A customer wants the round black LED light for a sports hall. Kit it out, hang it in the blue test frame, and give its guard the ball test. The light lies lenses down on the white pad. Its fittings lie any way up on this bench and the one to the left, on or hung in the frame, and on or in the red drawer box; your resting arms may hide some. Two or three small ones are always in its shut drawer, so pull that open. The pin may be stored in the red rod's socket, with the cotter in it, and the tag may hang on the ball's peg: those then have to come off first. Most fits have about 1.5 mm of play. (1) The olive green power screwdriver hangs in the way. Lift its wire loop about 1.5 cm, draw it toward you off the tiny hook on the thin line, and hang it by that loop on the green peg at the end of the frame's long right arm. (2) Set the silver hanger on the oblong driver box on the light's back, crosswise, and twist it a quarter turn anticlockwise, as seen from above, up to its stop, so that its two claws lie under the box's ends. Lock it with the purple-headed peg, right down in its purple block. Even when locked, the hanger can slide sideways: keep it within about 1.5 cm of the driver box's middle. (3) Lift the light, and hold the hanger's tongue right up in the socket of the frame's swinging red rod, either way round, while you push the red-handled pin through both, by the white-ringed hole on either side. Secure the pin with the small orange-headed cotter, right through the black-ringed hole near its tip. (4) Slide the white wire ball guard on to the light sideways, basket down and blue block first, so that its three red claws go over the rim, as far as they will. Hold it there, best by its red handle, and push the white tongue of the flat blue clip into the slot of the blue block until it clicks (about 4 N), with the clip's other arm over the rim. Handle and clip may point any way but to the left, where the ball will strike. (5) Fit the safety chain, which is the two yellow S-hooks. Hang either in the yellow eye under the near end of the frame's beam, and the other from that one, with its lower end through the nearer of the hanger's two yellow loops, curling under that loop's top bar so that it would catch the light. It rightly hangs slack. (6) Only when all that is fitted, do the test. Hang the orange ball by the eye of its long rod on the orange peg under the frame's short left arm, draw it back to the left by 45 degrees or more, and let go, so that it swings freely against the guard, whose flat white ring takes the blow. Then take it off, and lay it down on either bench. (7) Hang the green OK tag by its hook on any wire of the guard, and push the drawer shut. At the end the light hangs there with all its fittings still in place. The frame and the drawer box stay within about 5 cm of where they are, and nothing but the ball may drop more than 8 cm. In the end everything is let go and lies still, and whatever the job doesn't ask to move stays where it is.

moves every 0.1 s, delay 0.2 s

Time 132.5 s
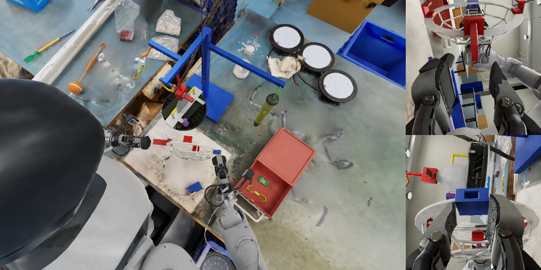C572 R514704297485494599507600507033e540652181 L442712310599490488489401493034e333682267

L527495499
L519497499
L514497499
L507498500501500500467
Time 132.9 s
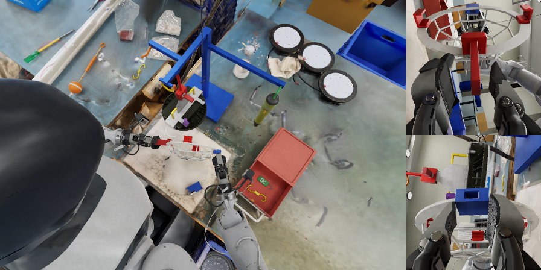C572 R514704297485494599507600507033e540652181 L453711310598490486488401493034e338686269

L503499500500500500467
L501499500500500500480
L501499500500500500492
L501499500500500500492
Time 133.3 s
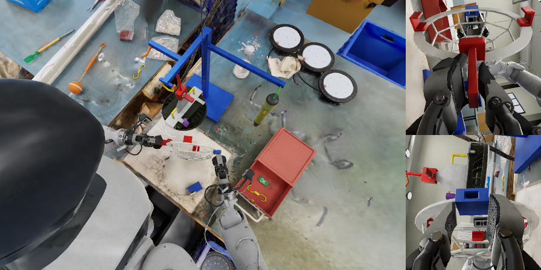C572 R514704297485494599507600507033e540652181 L456710310598490485488401493010e340687269

L500500501500500500492
L500500500
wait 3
R500500500500500500518
R500500500500500500518
R500500500500500500515
hold
hold
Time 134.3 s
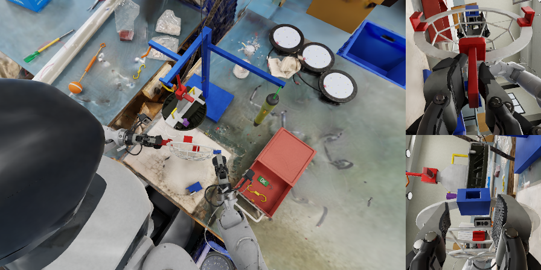C572 R514703297486494599507600507047e540652181 L456710310598490485489401493010e340687269

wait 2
R501501494
R502501488
R505504473
R505506461
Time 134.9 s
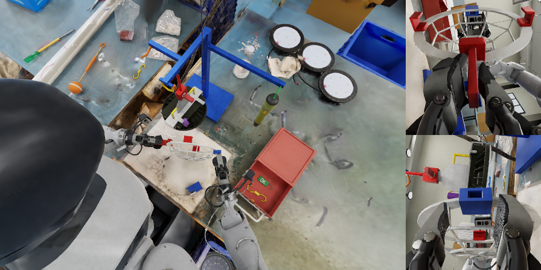C572 R515703296485493599507599508049e540651180 L456710310598490485489401493010e340687269

R506508460
R506507465
R504505475
R503505483
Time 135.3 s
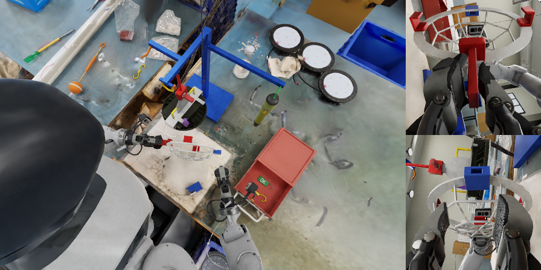C572 R517704283485492599507599509049e538646174 L456710310598490485489401493010e340687269

R501502492
R500502496
R499502498
R500502498
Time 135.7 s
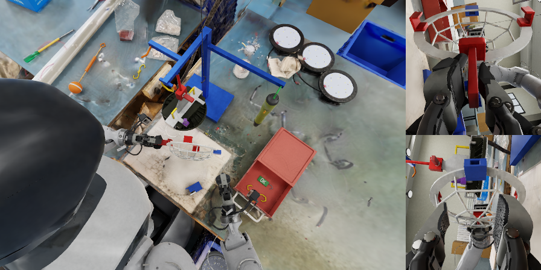C572 R518704278486494599507599508049e537644171 L456710310598490485489401493010e340687269

R500502498
R500502499
hold
hold
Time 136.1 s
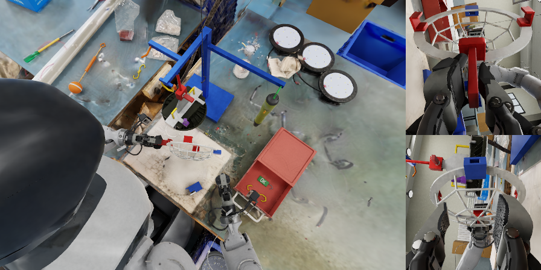C572 R517705277485494599507599507049e537644170 L456710310598490485489401493010e340687269

hold
hold
R497504497499499498500 L495498502502501499492
R495508493498499497500 L489496503504502498492
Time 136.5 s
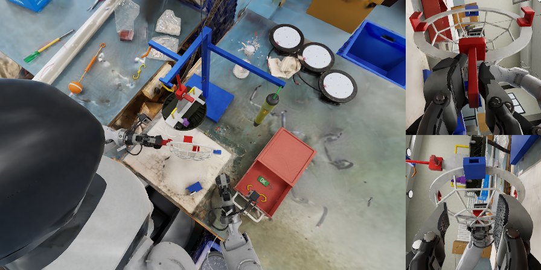C572 R517705277486494599507599507049e536645170 L456710310598490485489401493010e340687269

R490519485495499493500 L474494507509504497492
R485529478493498490500 L463492509513506496492
R479537472491496488508 L451490513514506497492
R475542468491495486508 L443487515515507496492
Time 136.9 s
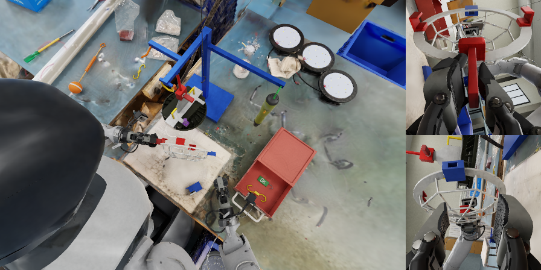C572 R514710273483498599515599504049e536645170 L448707311597486479483403484010e336685273

R473534474494490485509 L440485519509504499492
R472525482498484486505 L442483522503500502492e472470506
R474514493502479487500 L443480522497497504492e473466498
R475508499504475487500 L444477524492495505492
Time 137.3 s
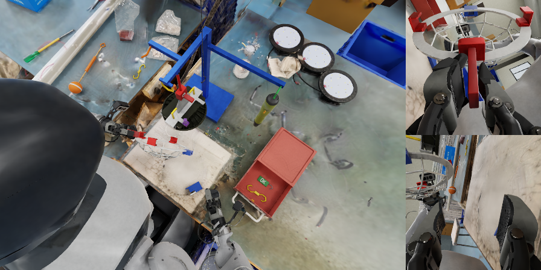C572 R503724263471512595535594499059e536646170 L426700317594485469476408470010e325675280

R478499507508472487500 L447478525489494507492
R478495511509470487500 L451479527487493508492
R479491515510468487500 L460482531489493506492
R480488517511466488500 L468486535490494505492
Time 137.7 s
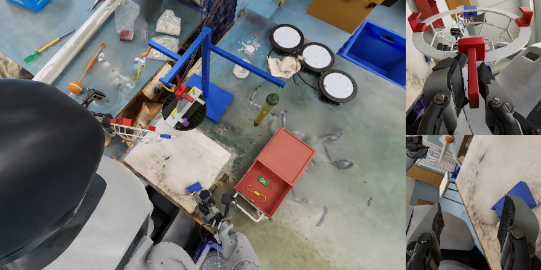C572 R491727260439515578548585521060e537649173 L404690328597488478484403481010e315661280

R483489518510473487500e513504531 L486493539493497503492
R491492513508482491500e521485542 L498499524e498490525
R499496505504490498500 L502501507e497489515
R498496505506480493500e525458586 L503504516
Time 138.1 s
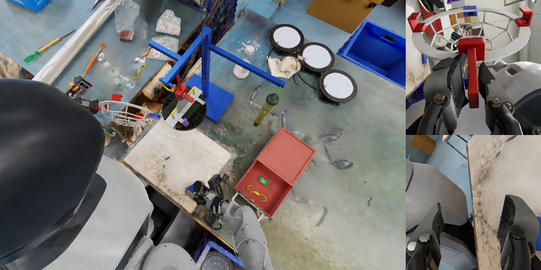C572 R482725265415519549546573551060e541652184 L394684342599491486489401491010e312653284

R497496506510468485500e518453597 L507504528498499500492
R499496507513460479500e508451594 L511502532
R505497509515463477500 L508503521499500499492
R503499507515468479500 L505501514
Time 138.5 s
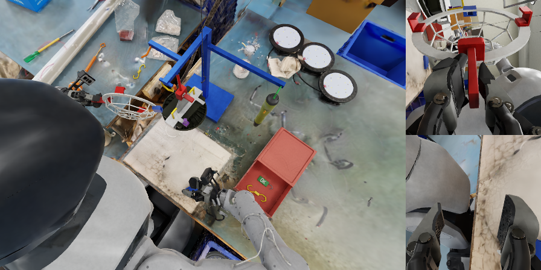C572 R479724265406525525535562570060e547641207 L397685349599491486489401492010e312652293

R506500505515471480500 L502501506e502497511
R509500505516471480500e491469528 L501500503e500494507
R513501503518472479500e490465524 L500502501
R517503500518472478500 L499502500
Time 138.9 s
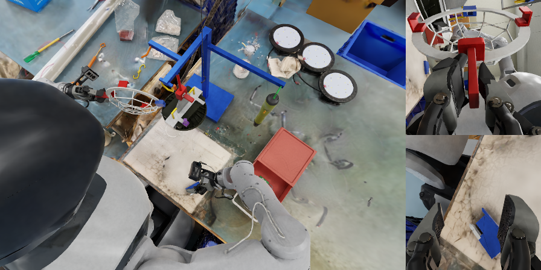C572 R483725267416553490512537592060e546629225 L399685354598489486488401492010e314653299

R519504499518474478500
R518504500519474478500
R515502500517477481500e488468508
R513501499514479484500e487469510
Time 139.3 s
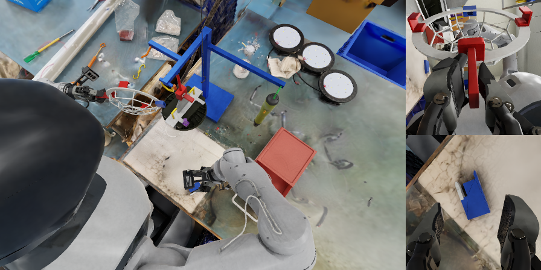C572 R491728266445581479481513597060e543617231 L399686354598490486488401493010e314652299

R513502497511483485500
R508501498509487489500
R505500498506491494500
R502500499503495496500e493489506
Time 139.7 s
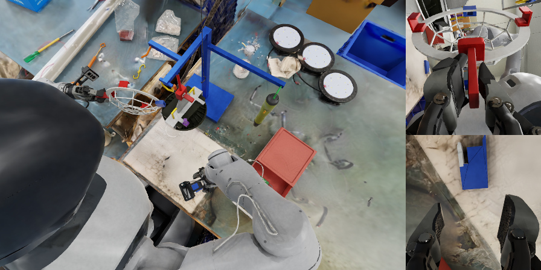C572 R498729267471595485457501590060e539608233 L399686354598490486489401493010e314652299

R501500500501498498500e494492507
Le500497504
Le500497504
hold
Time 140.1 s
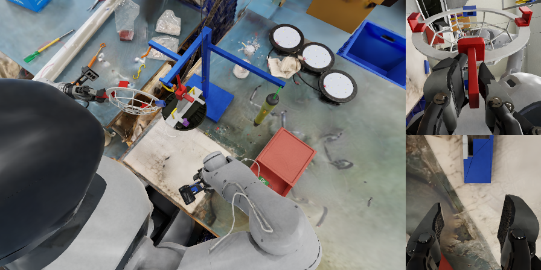C572 R499729267477596487451500587060e538605234 L399686354598489486488401493010e314652300

hold
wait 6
R499506500
R497512500
R494524500501500500500
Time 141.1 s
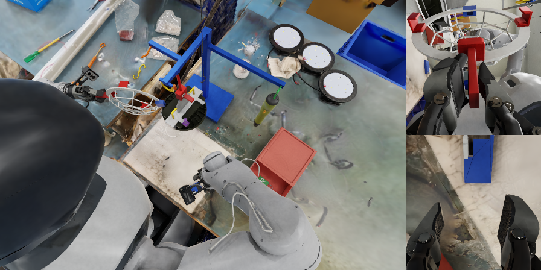C572 R499730267477596487451500587060e538605235 L399686354598490486489401493010e314651300

R491532500
R490531497
R491527497
R493519497
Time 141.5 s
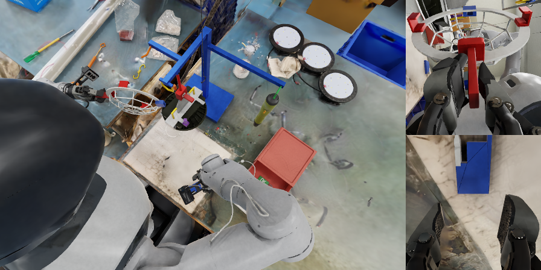C572 R497739267477597489451499587060e538611239 L399686354598490486489401493010e314651300

R495513497
R497507499500500501460
R498503500500500500460
R499501500500500500460
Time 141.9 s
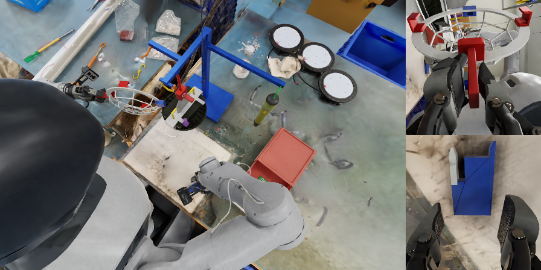C572 R495746266477597488451499587054e538617243 L399686354598490486489401493010e314651300

R499500500500500500462e502503497
R499500500500500500462
R499500500500500500462
hold
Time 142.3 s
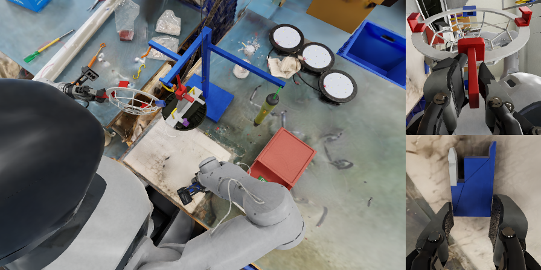C572 R495746267477597488451499587039e538618242 L399686354598490486489401493010e314651300

hold
hold
hold
hold
R500494500 L498499496502501502492
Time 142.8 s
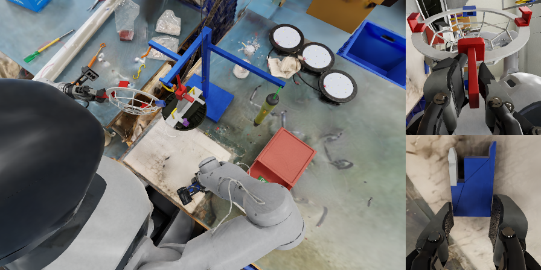C572 R495746267477597488451499587039e538618242 L399686354598490486489401493010e314651300

R500488500 L495497491504502505492
R507480511507495504490 L490493479510504511492
R513474520513490509490 L485490470513505515492
R524475530521485513490 L479487460517506519492
R530478538526480515490 L476485454521507523492
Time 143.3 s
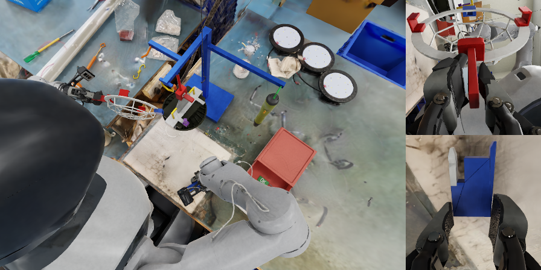C572 R495741269473596492445491583039e540615238 L396684348598503481500401483010e311646294

R535480540527480516490 L486489462522507520492
R535480540527480516490e512521477 L497495472522507516492
R534482538527480515490e510530486 L512504482520507512492
R529482538528480516490 L522510490519508508492
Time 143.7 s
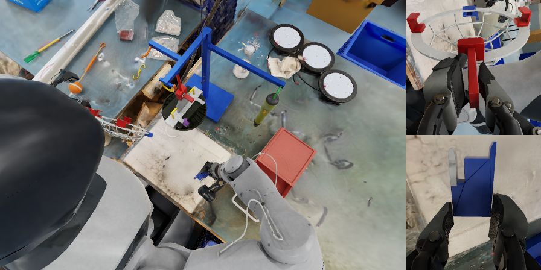C572 R504731284449585515431449551039e543614227 L389681332590537477524414455010e307640276

R523481536528480514490 L533516499518509504492
R519482535528481512490 L541520505517509501492
R505479533530483510490 L547523508517509498492
R496478530532485508490e498545501 L550525511517510497492
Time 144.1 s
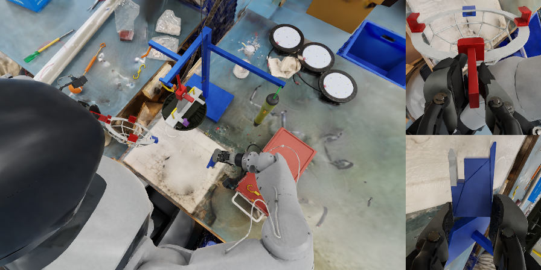C572 R513721300425561526437422501039e546627226 L399687330583553481526433430010e308642275

R480475522531488506490e502551476 L547525511517508495492
R471472519531494505490 L542525511517506493492
R470473513526497504490 L535524508517503490492
R473476509522497504490 L530522506519501488492
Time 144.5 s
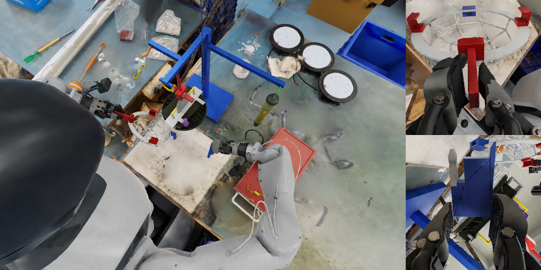C572 R509711311414542530448428454039e545644225 L418698335583553486515453413010e311651287

R482485505514498503490e488541483 L519520503519496483492
R488490503509500503490 L511517501519492478492
R494496502504500502490 L503515500517490477492e527535445
R497498500e495511499 L499512499515490478492e522521462
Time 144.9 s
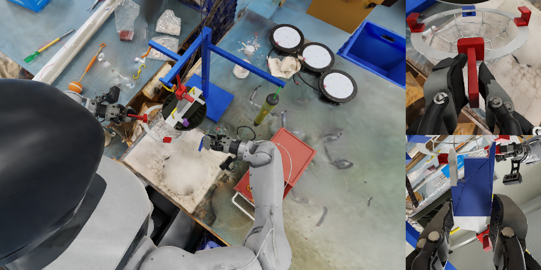C572 R500703314412530537453441435039e542660216 L427707337593537500508479403010e318665281

L496512497513492483492
L496513496510493486492
L499505499506496490492e501502502
L500503500503498495492e495498509
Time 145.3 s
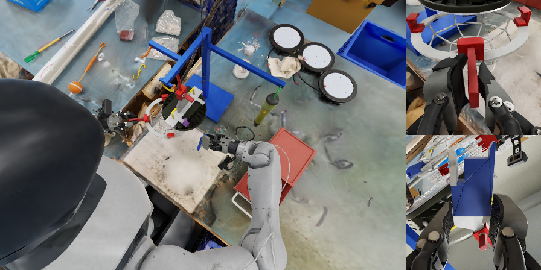C572 R499703314412528537453442433039e541664214 L427712336598508516517497401010e326675265

hold
Re497506500
Re497506500
hold
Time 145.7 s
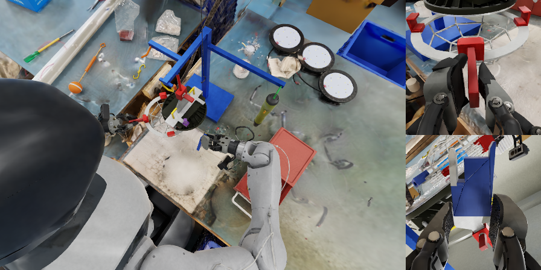C572 R499703314412529537453442433039e541664214 L426714336598501520520500402010e326676266

hold
hold
hold
hold
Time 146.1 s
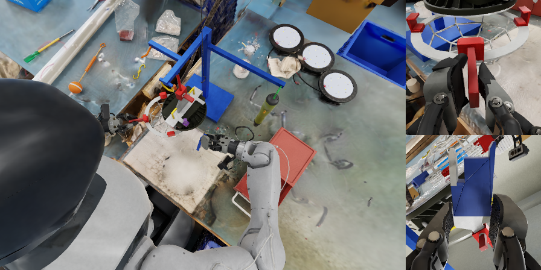C572 R498703314412528537453442433039e540665214 L426714336598501520520500402010e326676266

hold
hold
L504496500500501499492
L507493500499501498492
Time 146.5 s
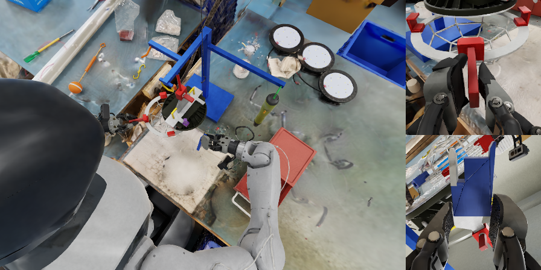C572 R499703314412528537453442433039e540665214 L426714336598501520520500402010e326676266

L508491501499501498492
L507492501499502498492e496498511
L504495501e495497510
L502499499
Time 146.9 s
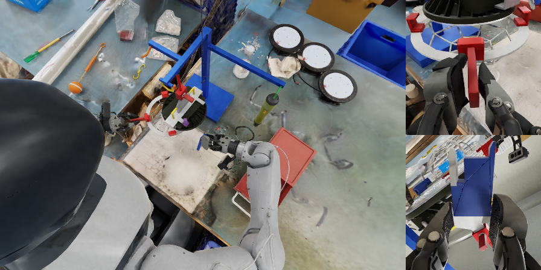C572 R499703314412528537453442433039e540665214 L429711336598498518518499402010e327676267

hold
hold
hold
hold
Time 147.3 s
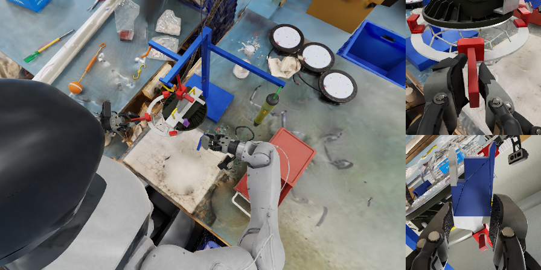C572 R499703314412528537453442433039e540665214 L430710336599498517517499401010e326676269

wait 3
L501500501
L503500502
L505500502
L506500502
L508500502
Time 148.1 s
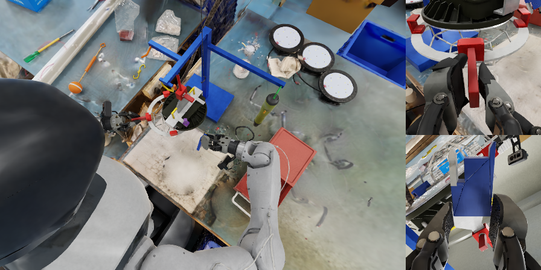C572 R499703314412528537453442433039e540665214 L430710336599498517517499401010e326676270

L509500502e500501507
L511500502e501502508
L513501502
L514501503
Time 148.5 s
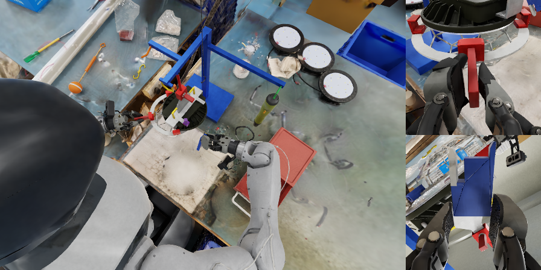C572 R499703314412528537453442433039e540665214 L434710337598498518517498402010e327678271

L514500503
L512500503
L509500502
L505500501
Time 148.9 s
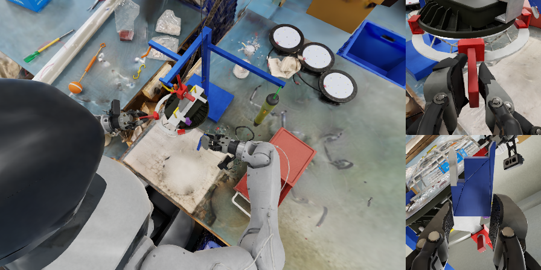C572 R499703314412528537453442433039e540665214 L439710338599498517517499401010e329680273

hold
hold
hold
L498500500
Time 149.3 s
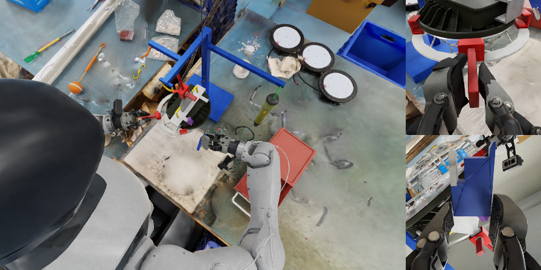C572 R499703314412528537453442433039e540665214 L441710338599498517517498401010e330681274

L496500500
L493500499
L492500499
L492500499
L493500499
L493500498
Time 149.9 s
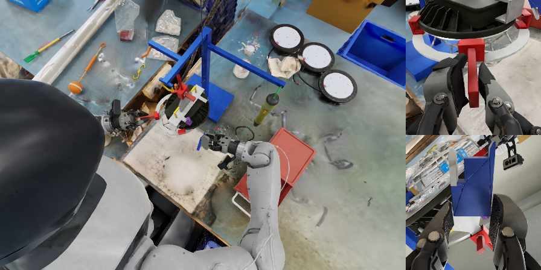C572 R499703314412528537453442433039e540665214 L439710338598497517517498402010e329680273

L493500498
L496500499
L498501500
hold
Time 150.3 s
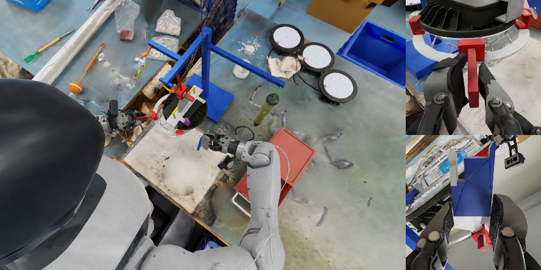C572 R499703314412528537453442433039e540665214 L437710338598497517517498402010e328679272

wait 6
L502501500500499500492
L504501501
L507501501500500499492
L508500501
L508500501500500498492
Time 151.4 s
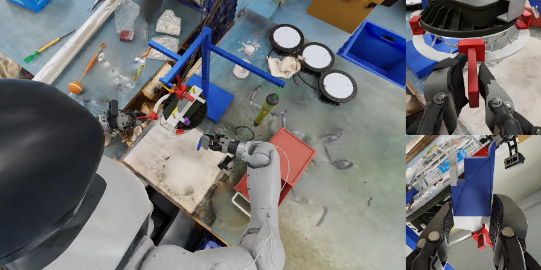C572 R499703314412528537453442433039e540665214 L437710338598497518518499402010e329679272

L508500501
L509499501
L509499501501500499492
L508499501
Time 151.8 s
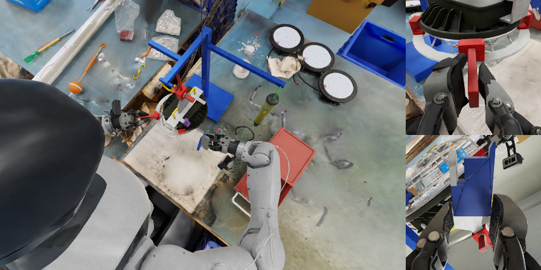C572 R499703314412528537453442433039e540665214 L440710339598496518518498402010e330681273

L507499501500500498492
L507499501
L508499501
L509499501
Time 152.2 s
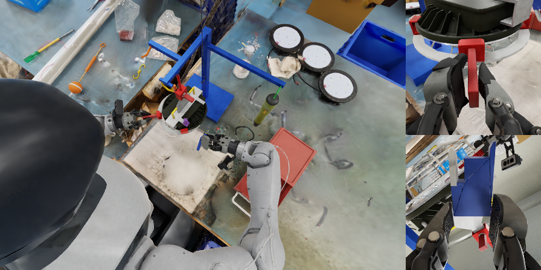C572 R499703314412528537453442433039e540665214 L442711339598495518518499402010e332682274

L509498501
L508498501
L508498501
L505499501
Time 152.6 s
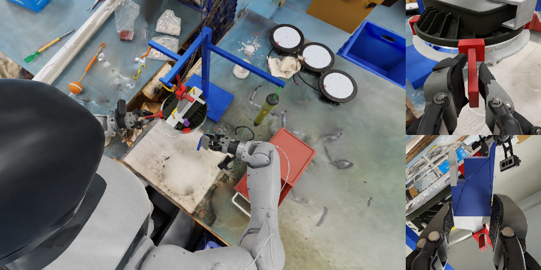C572 R499703314412528537453442433039e540665214 L445711340598495518517499402010e334684275

L503499500
L502499500
L502498500
L502498500
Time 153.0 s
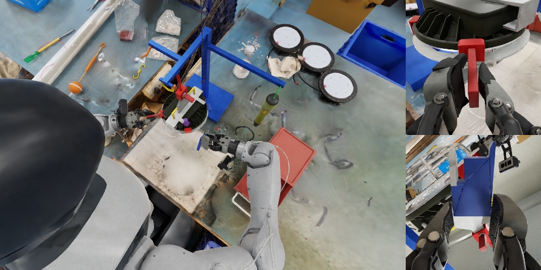C572 R499703314412528537453442433039e540665214 L446711340598495518518499402010e335684275

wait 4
R504498503498501503490
R508496506497503506490
R519493514493506513490
R527490519489509520490
R537488527486513525490e489510525
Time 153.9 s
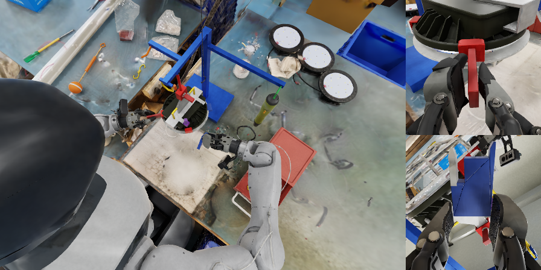C572 R501701316410522539457436437039e539666217 L447710340598494518518499402010e335685275

R542486531484514530490e485514528
R540489535484517530490
R535496537484518527490
R527505539485520521490
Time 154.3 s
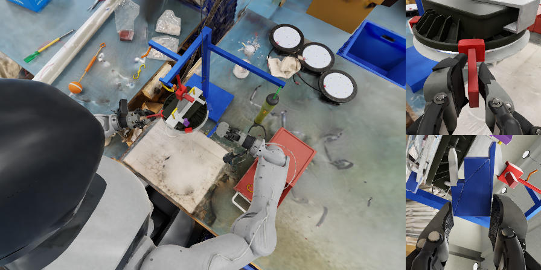C572 R516695327415497553478411459039e536668226 L447710340598494518518499402010e335685275

R520515540485522516490
R507525537486521509490
R499533535487519503490
R495529528489515501490
